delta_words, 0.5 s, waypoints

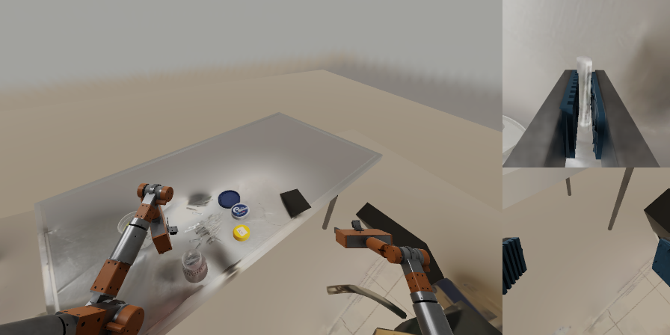R 396 745 548, 1 65 76, 100 -2 0, 88. L -324 745 479, 0 100 -1, 45 0 -89, 7. Base. Camera 787, 0 61 79, 100 0 0

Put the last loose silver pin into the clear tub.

R right 0 tipaway 0 L left 70 up 111 away 34 tipaway 4 ccw 25 tipright 4 close 7 B500500500
